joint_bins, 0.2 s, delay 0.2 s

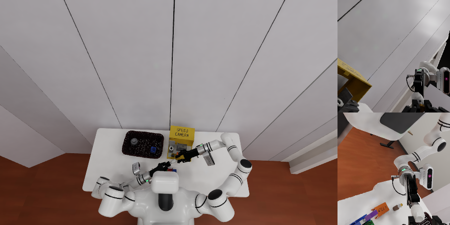R joints 45 78 45 51 148 -85 14, 281 -71 252, -26 88 -41, 49 48 73, 33. L joints -19 -101 3 -58 -48 -80 -211, 251 -7 227, 47 -85 25, -75 -23 62, 14. Camera -96 -8 1435, 52 1 -85, 4 -100 1

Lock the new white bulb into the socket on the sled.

128 130 127 131 127 132 129 137 128 128 128 128 128 128 128 0
